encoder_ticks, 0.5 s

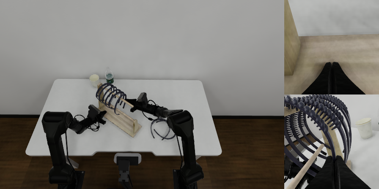R joints 24 128 -69 -54 -63 50, 426 27 146, 38 92 -6, 83 -37 -41, 2. L joints 2 124 -40 40 -56 -6, 413 184 21, 71 -54 -45, -61 -79 0, 0. Camera -104 -50 982, 57 -2 -82, -1 -100 2
2316,3509,1263,1438,1327,2619,2,2066,3458,1587,2498,1410,1975,0

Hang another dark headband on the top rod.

2332,3517,1262,1520,1353,2533,0,2070,3463,1594,2500,1426,1970,0
